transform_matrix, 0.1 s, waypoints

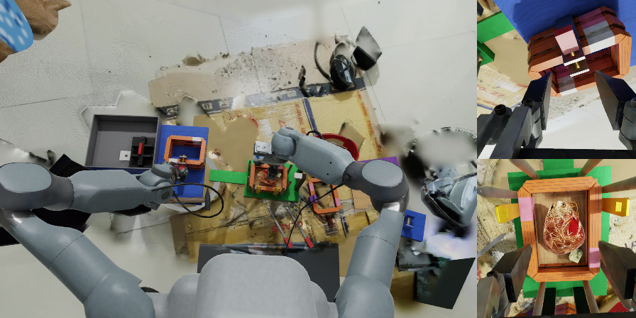R 504 -83 150, 0 9 -100, 100 -5 0, 64. L 459 243 277, 48 -6 -87, 35 93 13, 39. Camera 71 31 1518, 33 1 -95, 6 -100 1
right matrix: 0.052 0.999 0.002 0.504 0.995 -0.052 0.087 -0.083 0.087 -0.002 -0.996 0.150; gripper: 0.064
left matrix: -0.804 0.347 0.484 0.459 0.366 0.929 -0.059 0.243 -0.470 0.130 -0.873 0.277; gripper: 0.039

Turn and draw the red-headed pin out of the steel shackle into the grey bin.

right matrix: 0.050 0.999 0.003 0.503 0.995 -0.050 0.088 -0.084 0.088 -0.002 -0.996 0.150; gripper: 0.063
left matrix: -0.804 0.170 0.569 0.434 0.175 0.984 -0.046 0.243 -0.568 0.063 -0.821 0.271; gripper: 0.040
